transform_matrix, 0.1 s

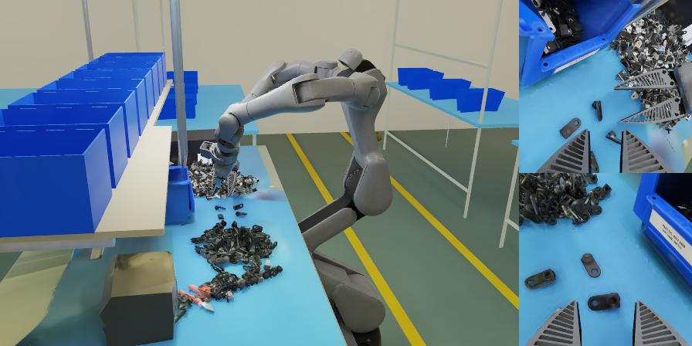R 507 -101 66, 22 60 -77, 94 -34 0, 61. L 507 37 171, 6 -64 -77, -47 -69 54, 34. Camera 548 1782 841, -10 -93 -34, -99 11 0
right matrix: 0.260 0.940 0.222 0.507 0.720 -0.342 0.604 -0.101 0.644 0.003 -0.765 0.066; gripper: 0.061
left matrix: 0.879 -0.472 0.063 0.507 -0.327 -0.695 -0.641 0.037 0.346 0.543 -0.765 0.171; gripper: 0.034

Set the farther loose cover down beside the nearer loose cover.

right matrix: 0.260 0.941 0.218 0.504 0.724 -0.339 0.601 -0.108 0.639 0.002 -0.769 0.076; gripper: 0.062
left matrix: 0.874 -0.482 0.063 0.505 -0.343 -0.704 -0.622 0.040 0.345 0.522 -0.780 0.171
